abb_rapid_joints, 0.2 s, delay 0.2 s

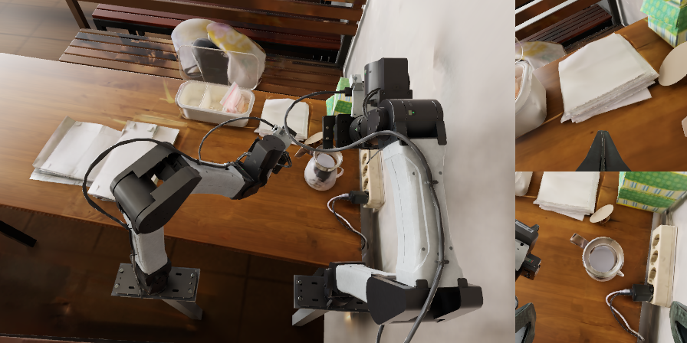R joints 5 71 91 -77 0 0, 273 -204 303, 54 4 -84, 9 -100 1, 97. L joints -45 104 50 26 -28 6, 389 -52 107, 88 -23 -41, -37 -87 -32, 0. Camera -148 -18 823, 52 1 -86, 6 -100 3
T_ROB_R: MoveAbsJ [5.5,71.1,91.3,-77.5,0.4,-0.1], vmax, fine, tool0;
T_ROB_R: g_MoveTo 96.6;
T_ROB_L: MoveAbsJ [-45.2,103.7,50.0,26.2,-27.8,6.5], vmax, fine, tool0;
T_ROB_L: g_MoveTo 0.0;

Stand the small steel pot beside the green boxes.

T_ROB_R: g_MoveTo 97.4;
T_ROB_L: MoveAbsJ [-50.0,103.8,43.6,33.2,-28.0,6.1], vmax, fine, tool0;
T_ROB_L: g_MoveTo 20.0;
